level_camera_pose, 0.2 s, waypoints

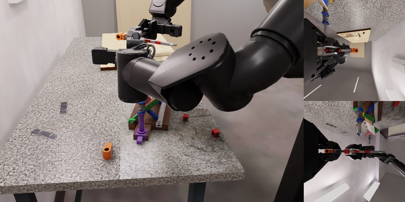R -81 244 945, -51 0 -86, 0 -100 0, 10. L -49 243 905, 2 0 100, 1 -100 0, 28. Camera 499, 0 48 88, 100 0 0
R480561486449500414500400500010 L488561476502500600501400500028

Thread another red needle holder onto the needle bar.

R480561486449500414500400500000 L487561470502500600501400500029
